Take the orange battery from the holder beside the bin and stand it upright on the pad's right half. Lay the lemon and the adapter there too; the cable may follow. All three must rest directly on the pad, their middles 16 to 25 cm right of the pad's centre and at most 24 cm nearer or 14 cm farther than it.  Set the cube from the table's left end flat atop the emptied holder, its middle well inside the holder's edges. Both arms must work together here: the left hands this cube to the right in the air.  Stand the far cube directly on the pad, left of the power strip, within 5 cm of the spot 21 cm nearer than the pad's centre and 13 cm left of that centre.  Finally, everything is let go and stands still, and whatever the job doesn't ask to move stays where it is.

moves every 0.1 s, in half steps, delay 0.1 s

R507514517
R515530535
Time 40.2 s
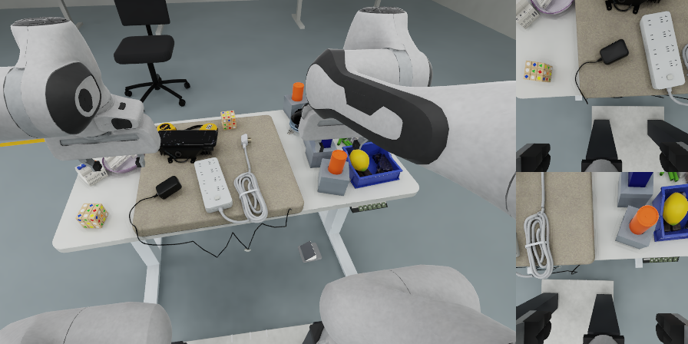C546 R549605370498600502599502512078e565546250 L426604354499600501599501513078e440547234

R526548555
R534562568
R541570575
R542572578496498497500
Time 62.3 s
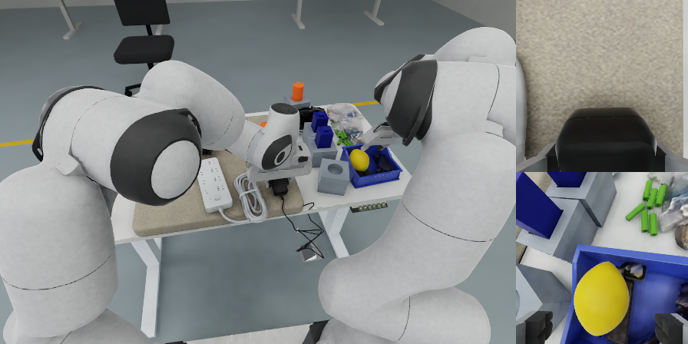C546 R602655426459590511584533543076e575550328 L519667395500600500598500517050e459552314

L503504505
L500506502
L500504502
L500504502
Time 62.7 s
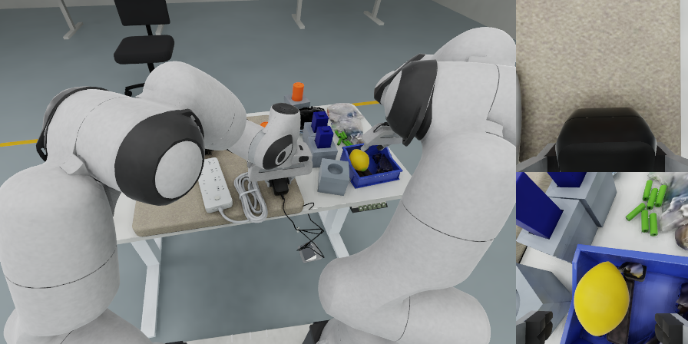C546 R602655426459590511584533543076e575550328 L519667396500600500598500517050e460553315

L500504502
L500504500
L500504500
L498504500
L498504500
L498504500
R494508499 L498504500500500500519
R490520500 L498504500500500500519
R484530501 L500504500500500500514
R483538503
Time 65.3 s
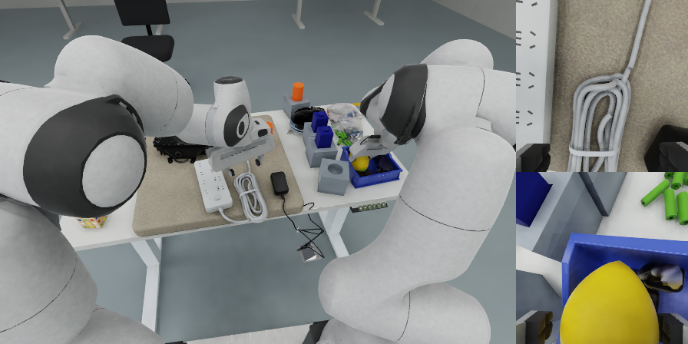C546 R594668427456589510583535544076e576553334 L490650396511599494589493544078e446543301

R501514508 L403486448486484484500
R501514508 L407486449487486482500
R501514508501502494495 L409486449487486482500
R503514509501502494495 L411486449489486482500
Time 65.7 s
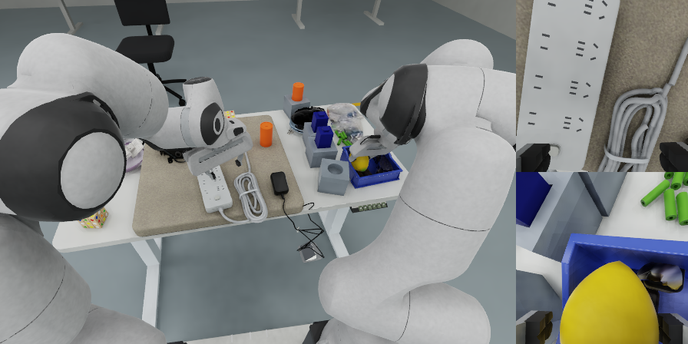C546 R594668427456589510583535544075e576553334 L476649393517598490584491554078e442541297

R503514509501502494490 L411486449489484482500
R501514506501500496490 L411486449489484480500
R501512506501500496495 L415484450489484480500
R501500506501500496490 L415484452489484480500
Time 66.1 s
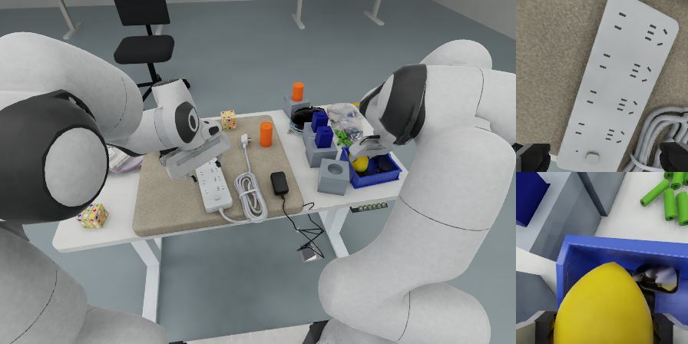C546 R594669427457590511583535544064e576553334 L461649391523597488577490563078e439540294

R503488507501502496490 L417484452489484480500
R501480506501502496495 L422486453491484478500
R501454506501502496495 L422486455491484478500
R501430504501502496495 L422488455491484478500
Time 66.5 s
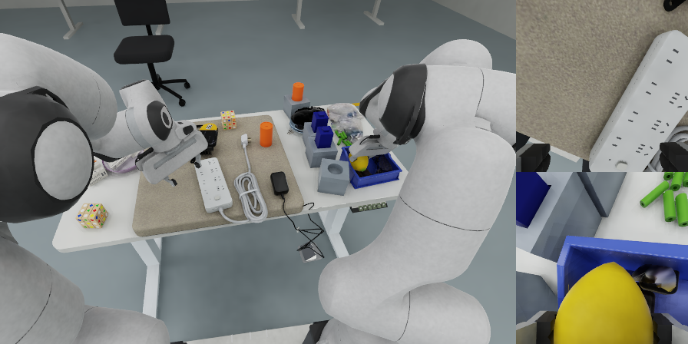C546 R594668427457590511583534544064e575553333 L446648388529595487569489572078e435539292

R502416502499502496505 L426486456491486478500
R500406498 L426486458492484476500
R503402494 L425486460494484477500
R503406494 L429484462494484477500
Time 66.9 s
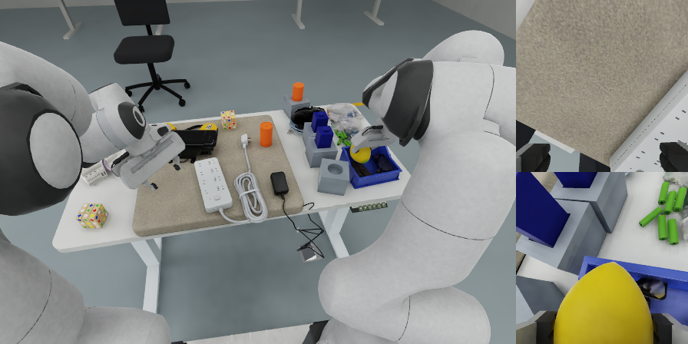C546 R594658429458590513583533545064e574550329 L432648385535593485560490579078e432539291

R503420494 L428484466494484477500
R505432497494500497500 L428482470494484477500
R505446497494500497500 L431482475496484477500
R505464497494500497500 L429486478496484477500
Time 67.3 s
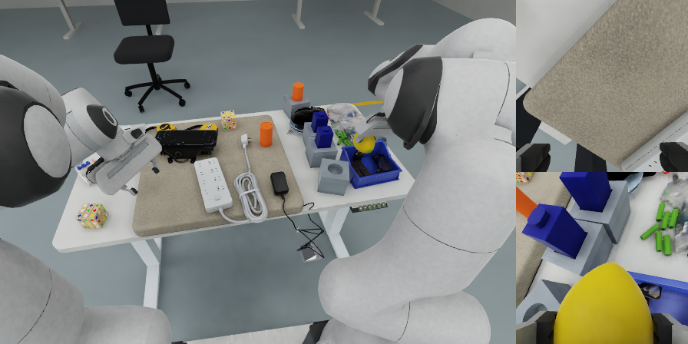C546 R594647428458590514583532545064e572546324 L420648381540590486551490585078e430539290

R505478497492502499500 L428490482494484477500
R505488497492502499500 L430492485494484477500
R504492499492502497500 L429494487494484475500
R506494499494502497500 L429494489496486475500
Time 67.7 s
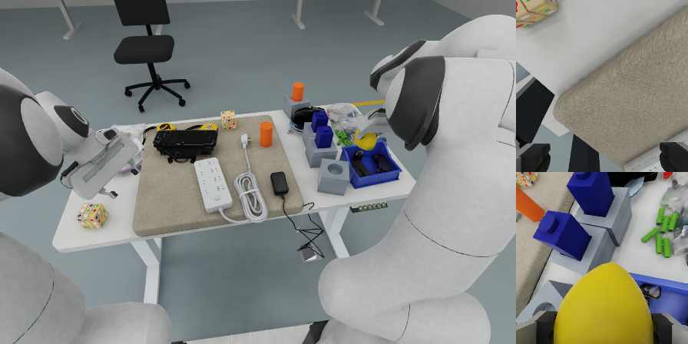C546 R594643428457589514583533545064e572546322 L405646378547587488540492591078e427540292

R506494501494500497500 L427494488496486475500
R506492501494500497500 L425492490496484477500
R506492501494500497500 L424492492496484477500
R506494501494500497500 L424494494498484475500
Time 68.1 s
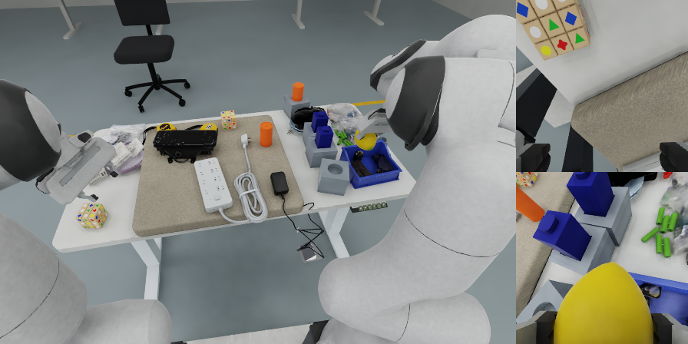C546 R594643428457590513583533545064e572546322 L391646375553584489529494595078e423541296

R506492501494500497500 L424498494498484475500
R506492501494500497500 L424504494498484475500
R506492501494500497500 L426512496498484475500
R506492501494500497500 L426520496500484476500
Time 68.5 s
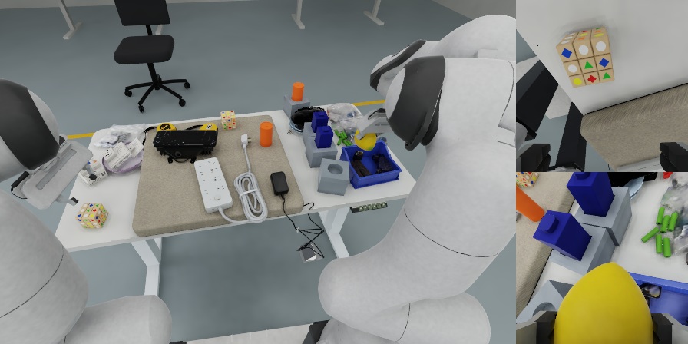C546 R594643428457590513583533545064e572546322 L378647372559581492518497598078e418544301

R506492501494500497500 L429530499500484476500
R504494501 L433536499500484478500
R502496500 L457528503501490480500
L467530507503492480500
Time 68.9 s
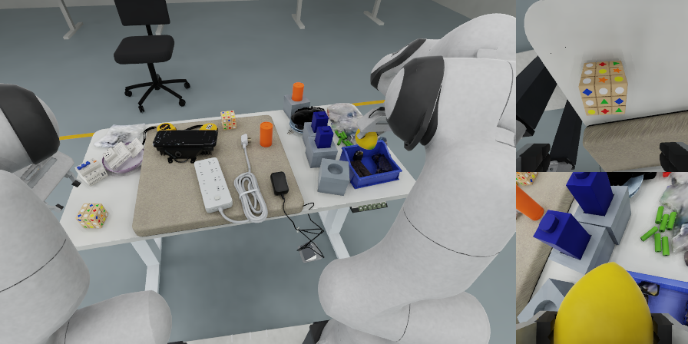C546 R594642428458590512583533545064e572546322 L366652370563577494507501600078e412549308

L474528508505492481500
L476526508507492481500
L481520505507494483500
L487516506508496485500
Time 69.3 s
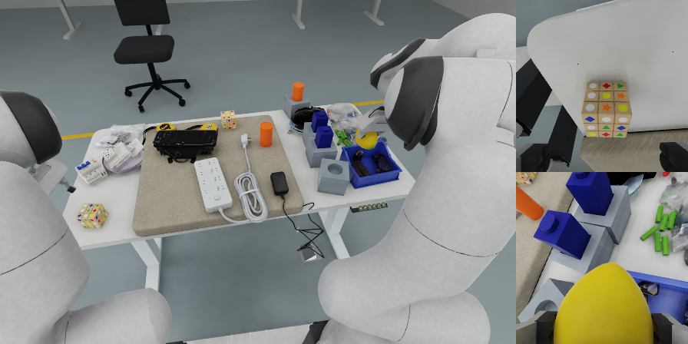C546 R594642428459590512583533544064e572546322 L361658370566575496502504600078e408553313

L491510507510498485500
L495508507510500487500
L497506508512502488500
L499506506512502488500
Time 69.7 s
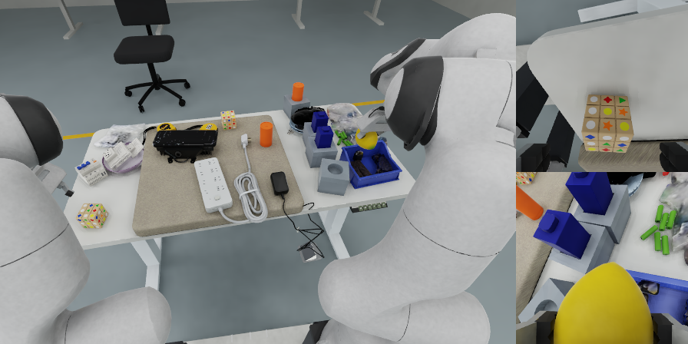C546 R594642428459590511584533544064e572546322 L358661370567574496500505600078e406556316

L499506506512502488500
L499506506512500488500
L501502506512500488500
L503498509512500488500
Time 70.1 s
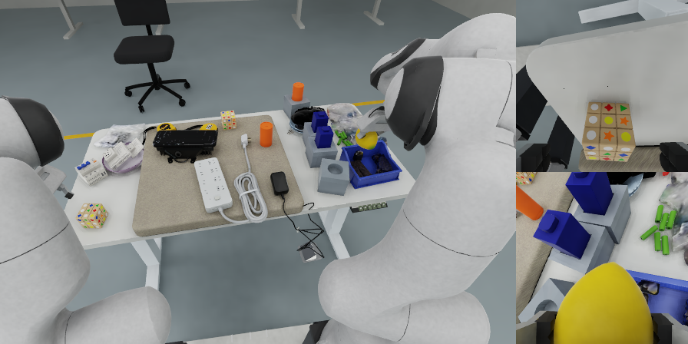C546 R594642428459590511584533544064e572546322 L357663369567574496500506600078e405558317

L505494509514502488500
L507490509514502488500
L509490508514502488500
L509490508512500488500
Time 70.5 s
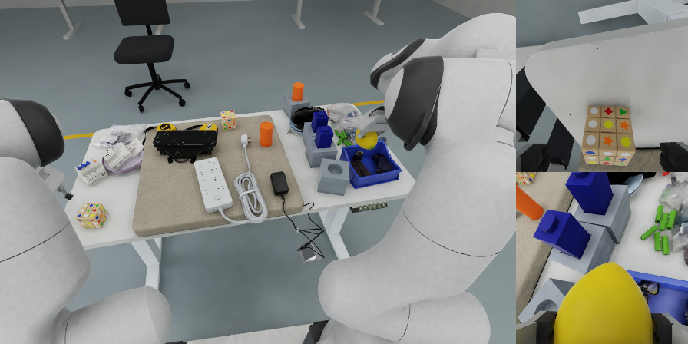C546 R594642428459590511584533544064e572546322 L356664369567574496500506600078e404558318

L509490508512500488500
L509490508512500488500
L509490508512500488500
L509490508512500488500
L507492505510500489500
L504494503507502493500
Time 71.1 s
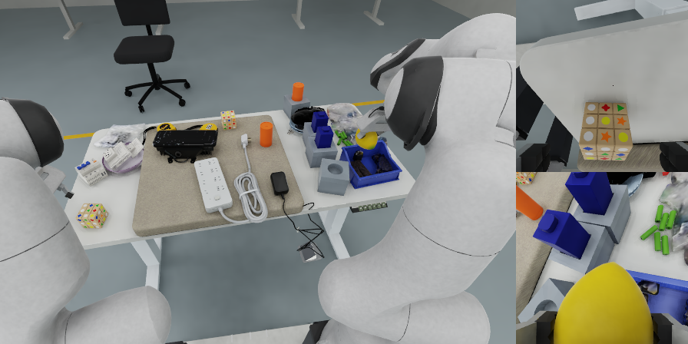C546 R594642428459590511584533544064e572546322 L357663370569572498500503600078e404558318

L504496503505502497500
L504498503
L505498505
L506498503
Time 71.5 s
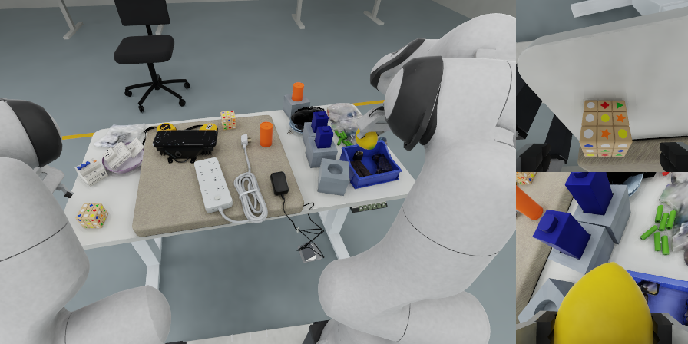C546 R594643428459590511584533544064e572546322 L356663370570571499501501600078e403559318

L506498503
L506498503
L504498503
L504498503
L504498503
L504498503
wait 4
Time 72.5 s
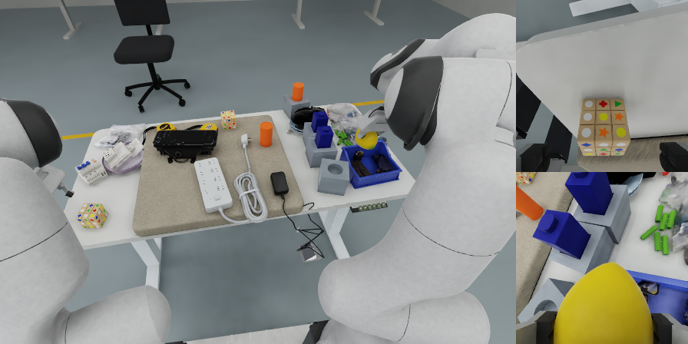C546 R594643428459590511584533544064e572546322 L357663370571571499501500600078e403559318

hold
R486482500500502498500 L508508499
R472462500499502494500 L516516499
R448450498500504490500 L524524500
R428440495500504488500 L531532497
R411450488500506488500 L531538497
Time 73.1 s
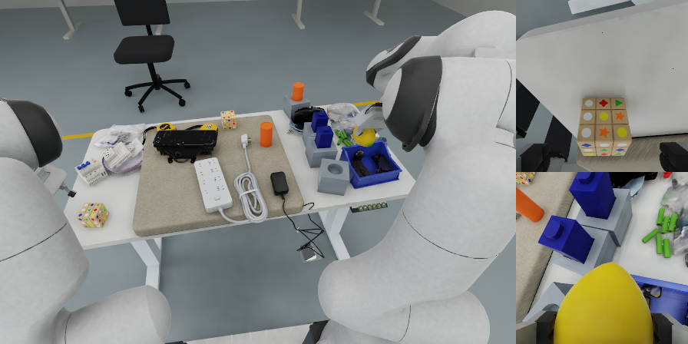C546 R591639429461592510585531543064e570545321 L359664371572570499501500600078e403559318

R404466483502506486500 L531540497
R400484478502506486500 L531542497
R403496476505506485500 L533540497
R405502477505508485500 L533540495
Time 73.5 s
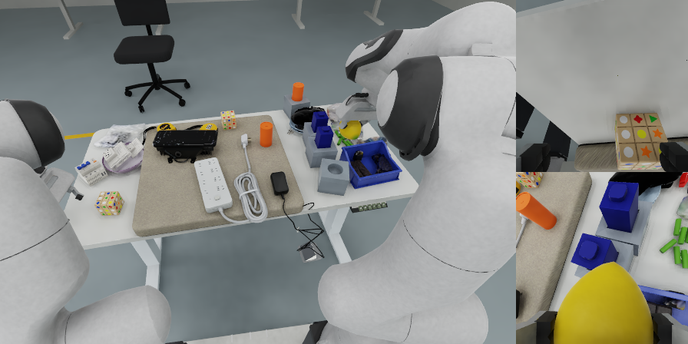C546 R577633429466594509587527542064e566542316 L363668371573569499501500600078e404559318

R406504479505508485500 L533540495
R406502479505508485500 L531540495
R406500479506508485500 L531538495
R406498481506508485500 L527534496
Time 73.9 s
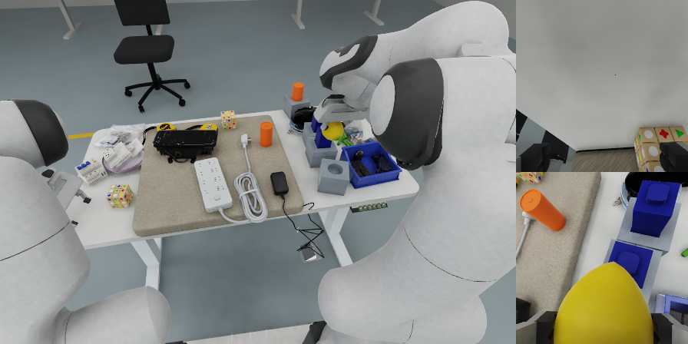C546 R562634428473596509589522539064e562541314 L367672371573569499501500600078e405559319

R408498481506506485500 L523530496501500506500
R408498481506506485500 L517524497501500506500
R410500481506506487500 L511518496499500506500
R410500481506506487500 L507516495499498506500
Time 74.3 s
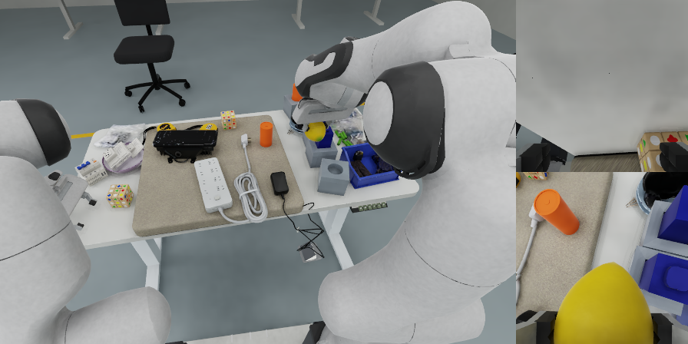C546 R547634428480598509591515537064e559540312 L370675371573568499502500600078e405559320

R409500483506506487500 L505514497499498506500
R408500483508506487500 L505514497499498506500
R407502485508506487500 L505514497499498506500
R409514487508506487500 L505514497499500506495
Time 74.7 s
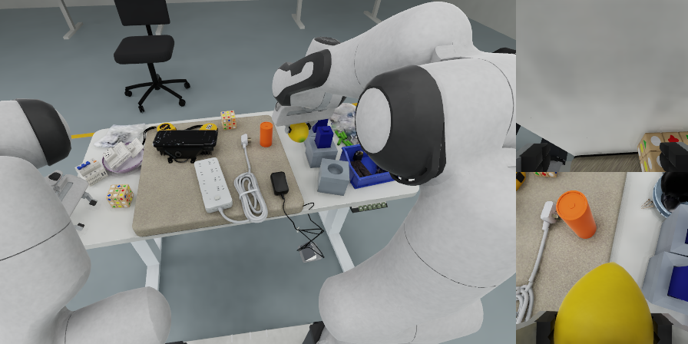C546 R533634426487599509593509535064e556540312 L370675371573568499502500600078e405559320

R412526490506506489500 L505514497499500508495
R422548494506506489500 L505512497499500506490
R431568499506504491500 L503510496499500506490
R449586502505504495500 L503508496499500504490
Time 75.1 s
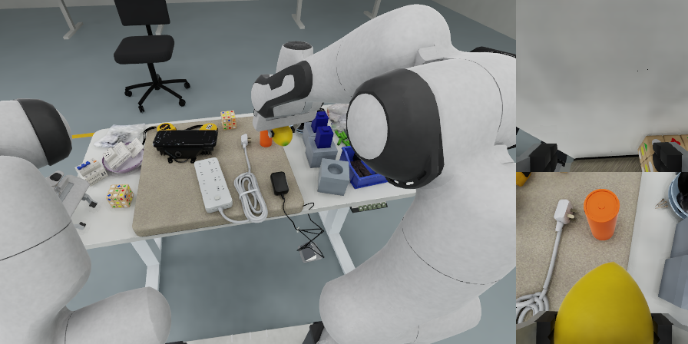C546 R521637424495599509594502533064e554541313 L370675371572569499502500600061e405559320

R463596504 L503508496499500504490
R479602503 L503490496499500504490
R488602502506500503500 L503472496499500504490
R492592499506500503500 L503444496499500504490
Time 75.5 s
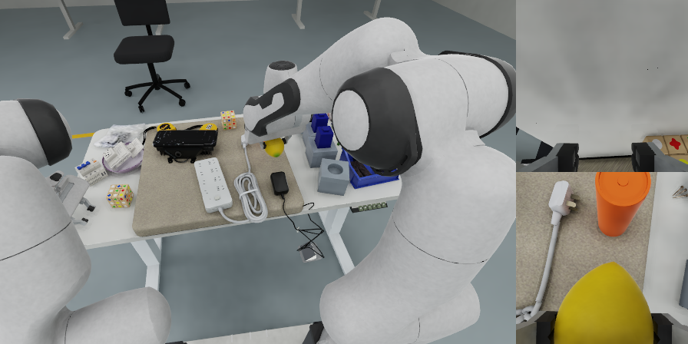C546 R516650425497600509595500532064e551544321 L370675371572569499502500600041e406559320

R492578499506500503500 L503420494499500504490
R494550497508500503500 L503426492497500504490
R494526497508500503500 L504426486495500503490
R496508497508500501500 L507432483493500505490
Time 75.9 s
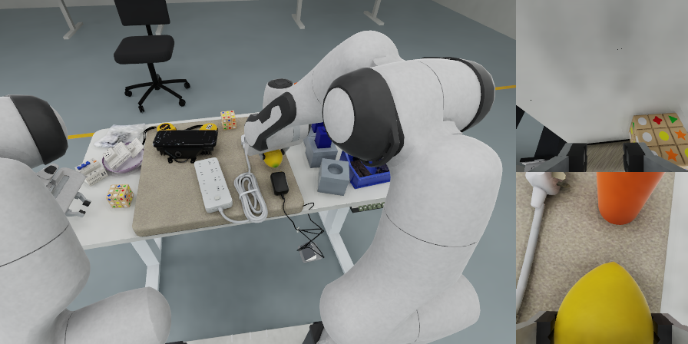C546 R515662425497600508595500532064e550548327 L369668373572569502501496600016e407556317

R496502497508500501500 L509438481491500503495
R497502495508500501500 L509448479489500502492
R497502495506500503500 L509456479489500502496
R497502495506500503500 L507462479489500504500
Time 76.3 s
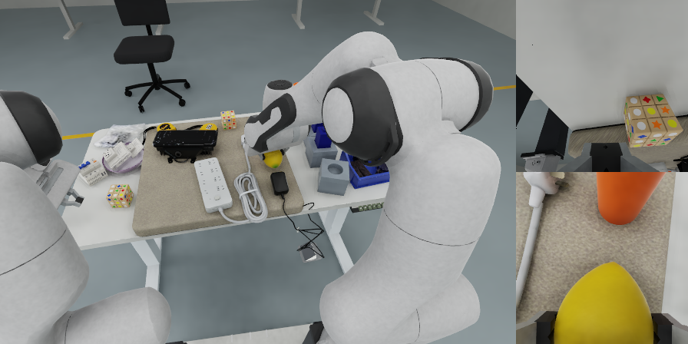C546 R515662425497600509595500532064e550548327 L369660373572569502501496600000e408553313

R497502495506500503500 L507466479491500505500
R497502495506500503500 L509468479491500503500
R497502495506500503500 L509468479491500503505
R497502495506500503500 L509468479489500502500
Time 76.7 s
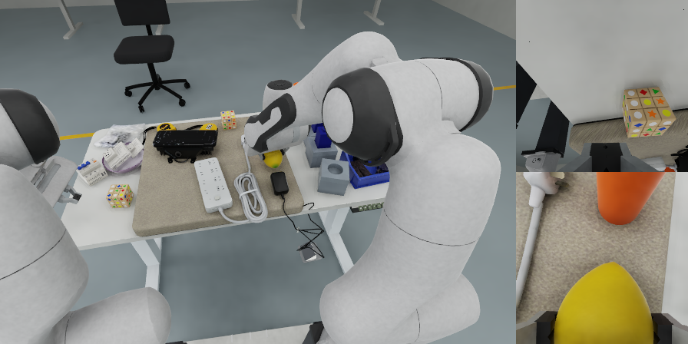C546 R515662425497600509595500532064e550548327 L369657373572570503501496600000e409552311

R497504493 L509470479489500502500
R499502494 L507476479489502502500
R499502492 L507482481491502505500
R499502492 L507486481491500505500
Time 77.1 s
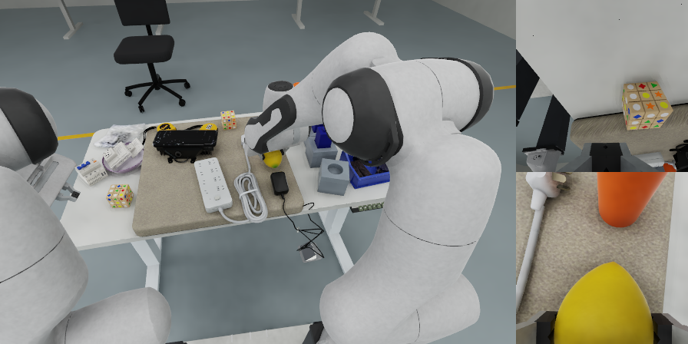C546 R515662425497599511595500532064e550548327 L370654373572569502501496600000e410551310

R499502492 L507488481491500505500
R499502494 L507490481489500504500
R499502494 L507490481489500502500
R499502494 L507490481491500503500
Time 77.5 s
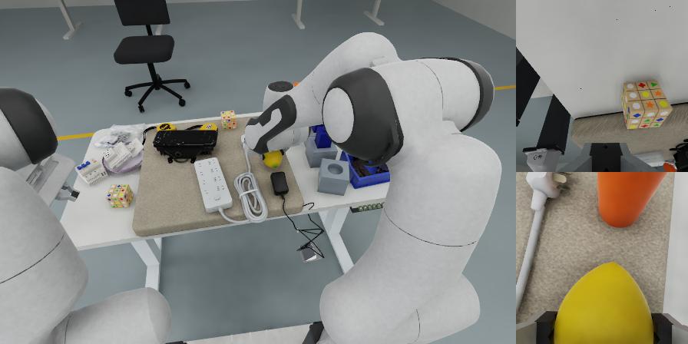C546 R515662425496599511595500532064e550548327 L370654373572570502501496600000e410551310

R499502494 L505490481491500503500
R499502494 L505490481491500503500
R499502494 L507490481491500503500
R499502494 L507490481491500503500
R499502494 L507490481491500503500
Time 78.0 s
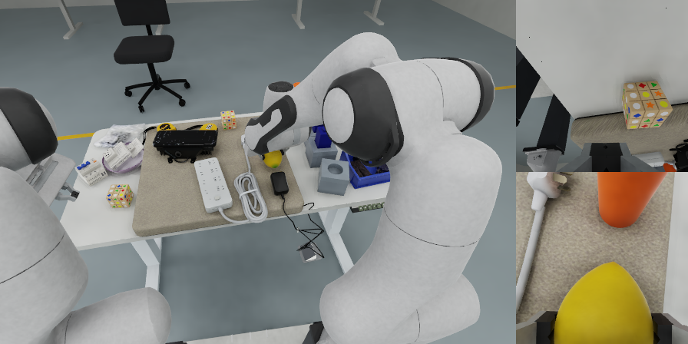C546 R515662425496599512595500532064e550548327 L369654373572570502501496600000e410551310

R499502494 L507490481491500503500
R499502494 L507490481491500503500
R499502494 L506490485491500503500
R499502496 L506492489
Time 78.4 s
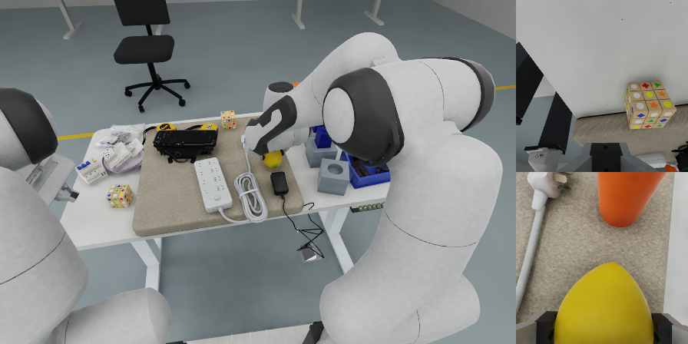C546 R515662425496599512595500532064e550547327 L370653371571570501501498600000e410550309

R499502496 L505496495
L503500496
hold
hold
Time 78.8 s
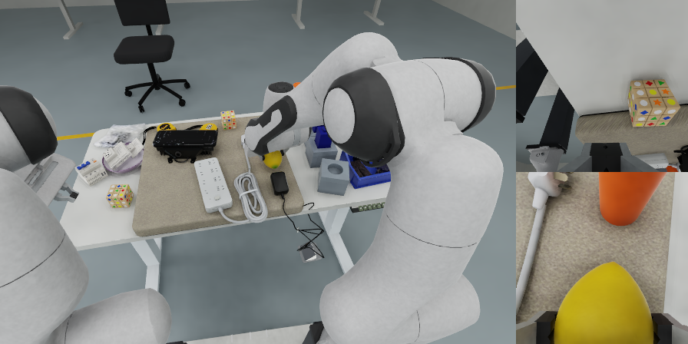C546 R515662425496599512595500532064e550547326 L370652371571570500501500600000e411549309

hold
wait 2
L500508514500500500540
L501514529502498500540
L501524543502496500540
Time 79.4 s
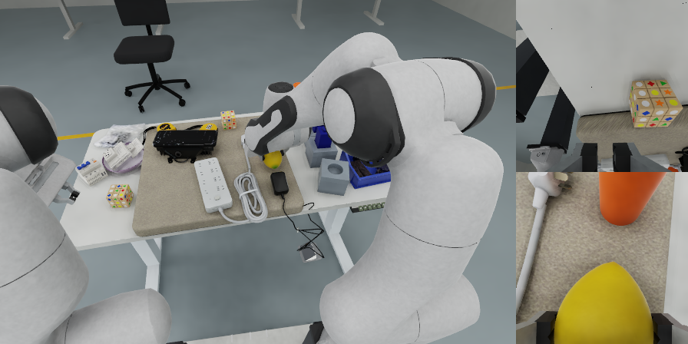C546 R515662424496599512595500532064e550547326 L371653370571570499501501600022e411550309

L499532557502494500540
L497540568502490500531
L494544576502490500517
L491548580502490500500
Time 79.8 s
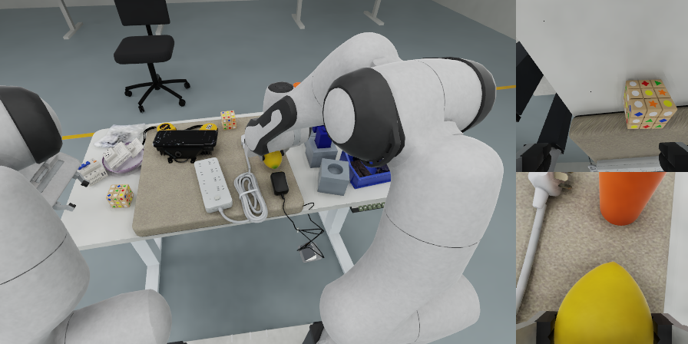C546 R515662424496599512595500532064e550547326 L372654374571570500499501600078e411551311

L489548579502490500500
L494550578504492501500
L496550574504492501500
L504552563504494501500
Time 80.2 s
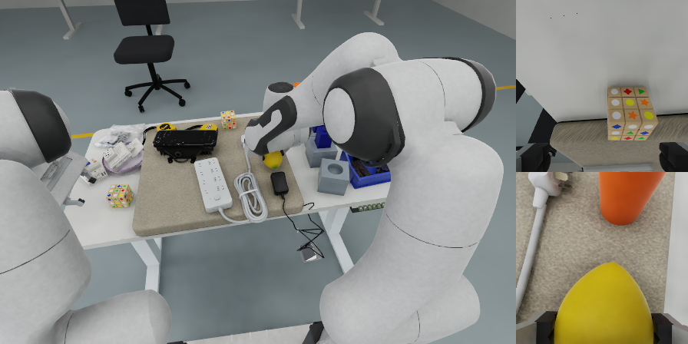C546 R515662424496599512595500532064e550547326 L373659382571571501497502600078e410554316

L512554553504494501500
L516550541504494499500
L517546535504494499500
L518544529504494499500
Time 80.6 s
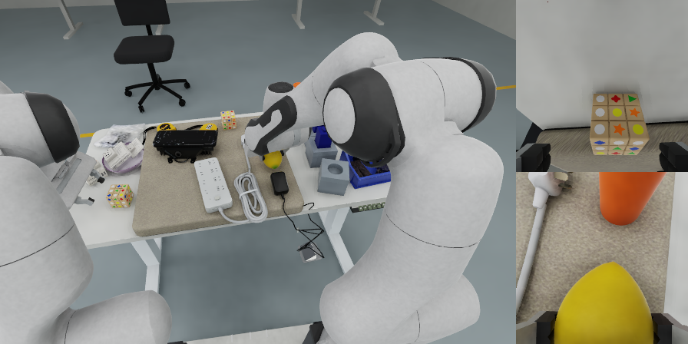C546 R515662424496599512595500532064e550547326 L376664386571571501496502600078e410557319

L518542525504494501500
L521542522504494501500
L523542520506494501500
L523542520506494499500
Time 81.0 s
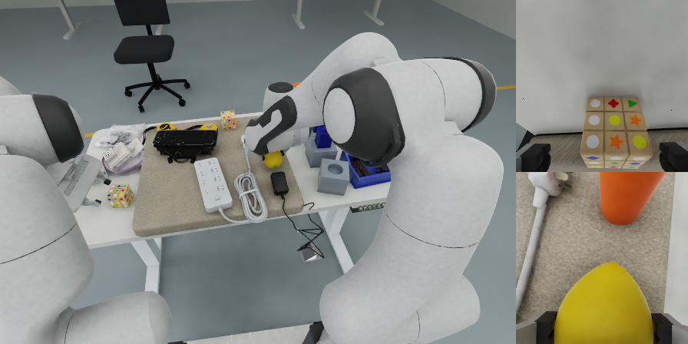C546 R515662424496599512595500532064e550547326 L379668387570571501496502600078e411558321

L523542518506494499500
L521542518506496499500
L521542518506496499500
L518540517506496499500
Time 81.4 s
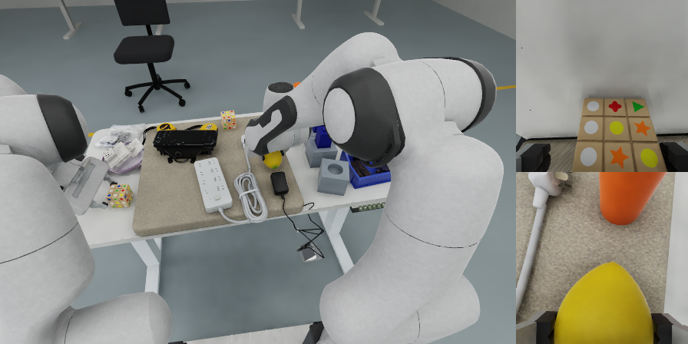C546 R515662424496599512595500532064e550547326 L383672388571571501496503600078e411558322

L515536519506496499500
L507530517508496499500
L503524517508496501500
L499520516508496501500
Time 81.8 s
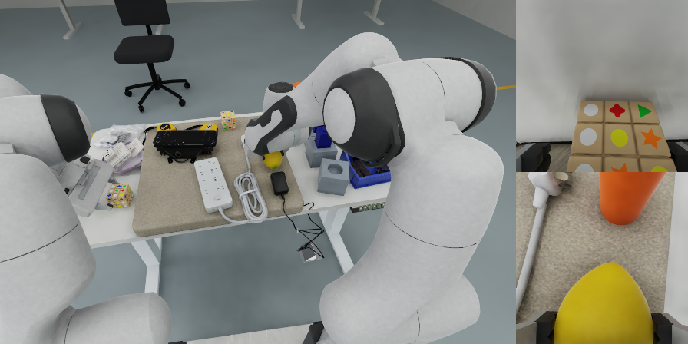C546 R515662424496599512595500532064e550547326 L385674388571571501496504600078e412559323

L499518516508496499500
L499518516508498499500
L499518516508498499500
L499518516508498499495
L499518516508498499495
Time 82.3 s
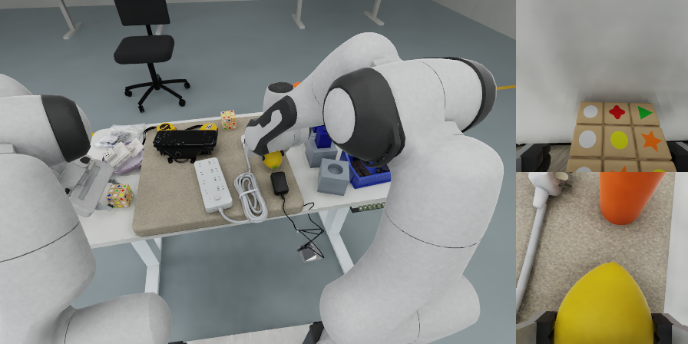C546 R515662424496599512595500532064e550547326 L385674388571571501495504600076e412559323

L499518516508498499490
L498518514508498499490
L496514510506498499495
L495510505502498500490
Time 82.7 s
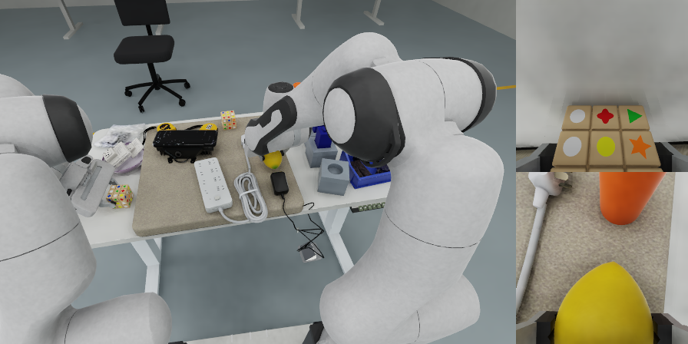C546 R515662424496599512595500532064e550547326 L386675389571571503495501600058e412559323

L495506503502500500490
L495502503502500500490
L495502503502500500495
L495502503502500500495
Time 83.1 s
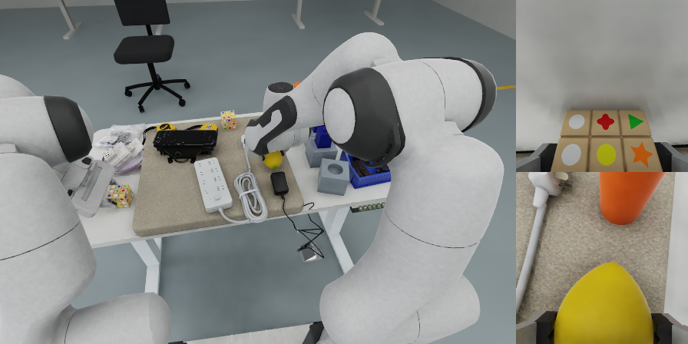C546 R515662424496599512595500532064e550547326 L385676390571571503494501600057e412560324

L495502503502500500495
L495502503502500500505
L495502503
L495502503
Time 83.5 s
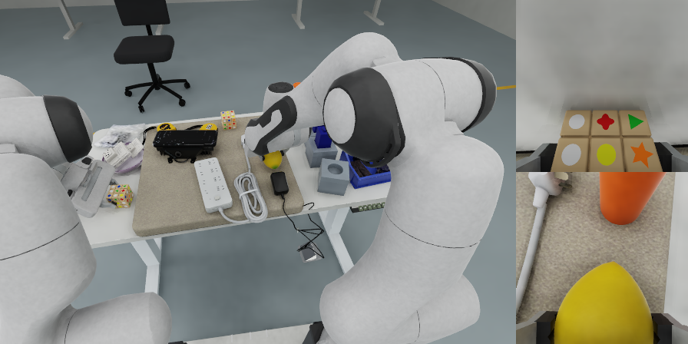C546 R515662424496599512595500532064e550547326 L385676390571571504494501600057e412559323

L495484503
L495466503
L496440501
L498412502
L498392498
L499382492
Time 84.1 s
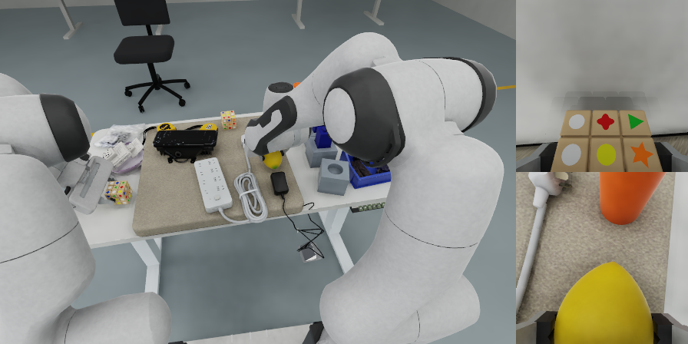C546 R515662424496599512595500532064e550547326 L385672392570571506494498600057e412558322

L501384484492500497500
L501392480492500497500
L501420480490500498500
L501448480490500498500
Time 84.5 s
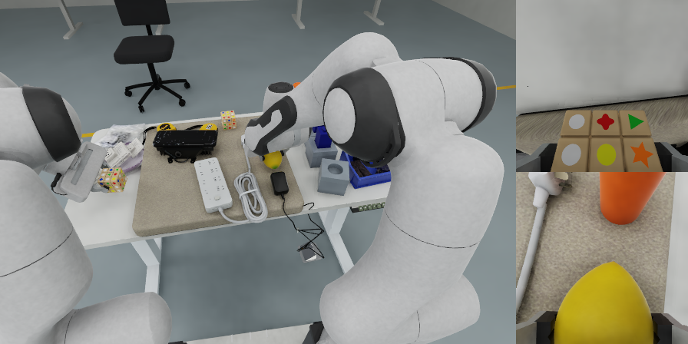C546 R515662424496599512595500532064e550547326 L385658393570571507494496600057e414553316

L501468480490500498500
L502480478490502498500
L502482478490502498500
L502482478490502498500
